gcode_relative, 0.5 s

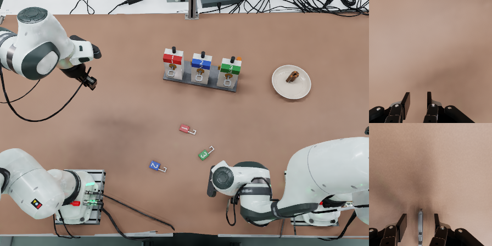R -8 -191 21, -6 -33 -94, 98 -19 1, 45. L 379 426 266, -1 1 -100, -51 -86 0, 30. Camera -43 32 1043, 32 2 -95, 0 -100 -2

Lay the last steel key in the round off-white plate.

T1 G91 G1 X0.1 Y0.0 Z9.4 A0.0 B0.0 C0.0 S0.2
T2 G91 G1 X0.0 Y0.0 Z0.0 A0.0 B0.0 C0.0 S30.1
